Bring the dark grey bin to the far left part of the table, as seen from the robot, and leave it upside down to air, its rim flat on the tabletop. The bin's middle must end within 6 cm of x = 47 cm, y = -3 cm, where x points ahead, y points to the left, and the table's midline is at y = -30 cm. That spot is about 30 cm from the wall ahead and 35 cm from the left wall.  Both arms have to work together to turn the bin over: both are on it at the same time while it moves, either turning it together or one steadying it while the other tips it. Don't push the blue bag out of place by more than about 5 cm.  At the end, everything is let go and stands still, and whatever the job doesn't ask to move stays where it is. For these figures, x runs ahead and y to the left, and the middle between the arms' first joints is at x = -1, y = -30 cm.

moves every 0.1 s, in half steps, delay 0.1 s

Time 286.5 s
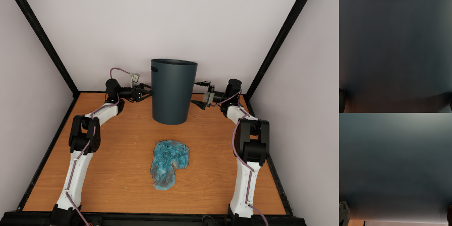C551 R528646402404503527512417554090 L479648404600494502498442418091

R398484463446476511500 L447454460449498497500
R397490465446474511500 L447460460451498498500
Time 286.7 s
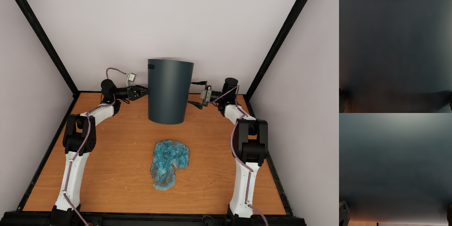C551 R524645400403504524513426566090 L475646403600494505499431428091

R395496465446474513500 L445464459451496498500
R395500467446474513500 L445466459451496498500
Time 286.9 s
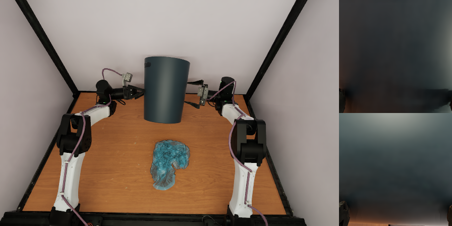C551 R519644399402504521513435575090 L470645401600494508501422438091

R395504467446474513500 L443470459451496498500
R394508469446474511500 L445474459451496498500
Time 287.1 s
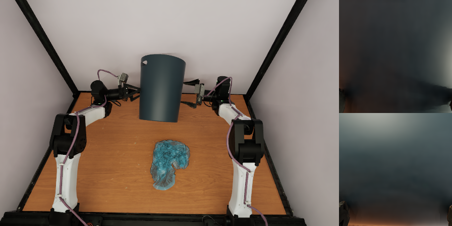C551 R514643398402503517513446583090 L465643399599495512502414449091

R394514471444474510500 L445478461451494498500
R393520474443474508500 L445482463449494497500
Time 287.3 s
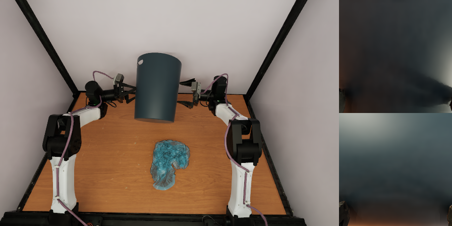C551 R510641396401502514512457590090 L460642397599496516502408460091

R392528478443474508500 L444486465447494499500
R392536480441474508500 L444492467445494498500
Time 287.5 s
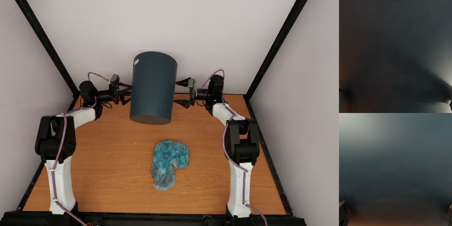C551 R505639396401501511510469594090 L456640395598497519502404471091

R392544480439474507500 L443498469443494498500
R392546480438474505500 L443500469442492495500
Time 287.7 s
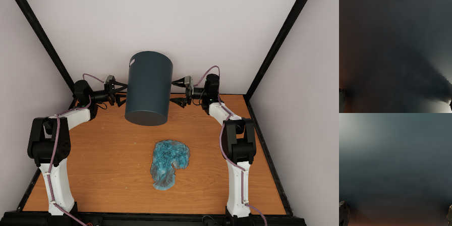C551 R500639395400499508508482598090 L451640394597499523503401484091

R392544480438474503500 L443500469442492493500
R392542480438472503500 L444498467444492494500
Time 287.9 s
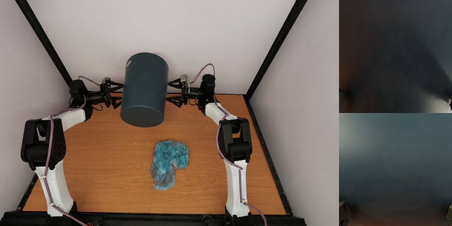C551 R496639396400498505505496600090 L447640393596501528502400498091

R392542478438472503500 L446496468444492492500
R393544476438472503500 L444498465442494491500
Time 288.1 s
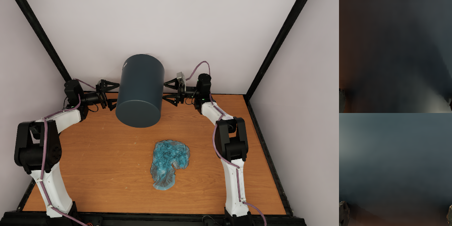C551 R491638396400497503502509600090 L442640392595504532500401511091

R393546474438472503500 L444502465443494490500
R391546472438472501500 L445502463443494490500
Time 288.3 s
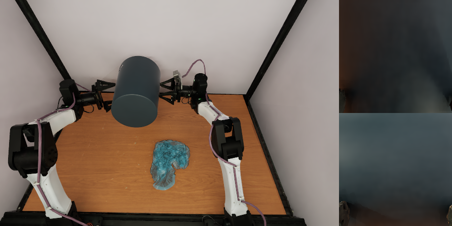C551 R487638397400495501500523597090 L438640391594507535498403524091

R390542470438472501500 L445502463443494488500
R390540470438474501500 L445500461442494485500
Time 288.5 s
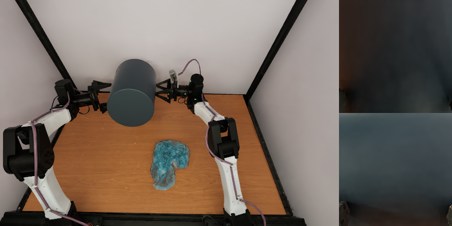C551 R482638397400494498496537593090 L434640390592510538495407537091

R392534470440476501500 L445494461445494482500
R391532472442478502500 L447490462447494480500
